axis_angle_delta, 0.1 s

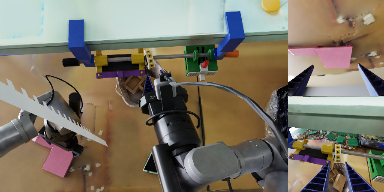R 454 -28 359, 91 25 -35, 26 -97 0, 36. L 254 321 63, -34 24 -91, -44 -90 -7, 103. Camera 253 2 924, 24 0 -97, 0 -100 0

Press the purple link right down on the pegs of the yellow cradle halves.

right position: 0.0 0.0 0.0; rotation: 0.13 0.00 0.99 0.1; gripper: 3.6
left position: -0.4 0.6 -0.2; rotation: 0.22 0.69 0.69 2.8; gripper: 10.3
